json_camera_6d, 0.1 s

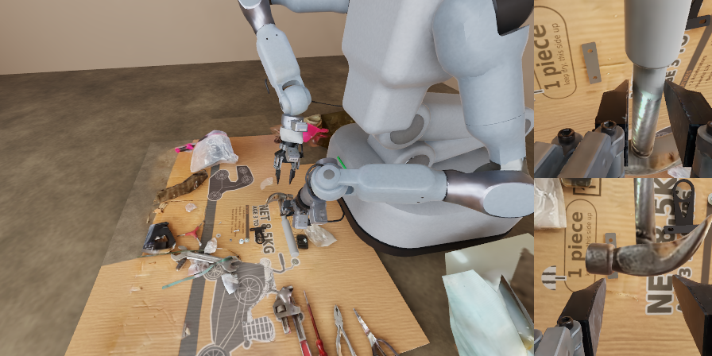R 64 14 918, -10 92 37, -97 -1 -24, 45. L 62 132 877, -33 41 85, -94 -10 -32, 22. Camera 796, 0 -75 -66
{"right": {"position": [0.064, 0.014, 0.918], "rotation": [0.221, 0.388, -0.895, -0.970, -0.010, -0.244], "gripper": 0.045}, "left": {"position": [0.062, 0.132, 0.877], "rotation": [0.041, 0.906, -0.422, -0.943, -0.104, -0.316], "gripper": 0.022}}

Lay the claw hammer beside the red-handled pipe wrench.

{"right": {"position": [0.059, -0.022, 0.932], "rotation": [0.217, 0.396, -0.892, -0.971, -0.009, -0.240], "gripper": 0.046}, "left": {"position": [0.042, 0.179, 0.828], "rotation": [0.069, 0.899, -0.432, -0.950, -0.073, -0.305], "gripper": 0.007}}
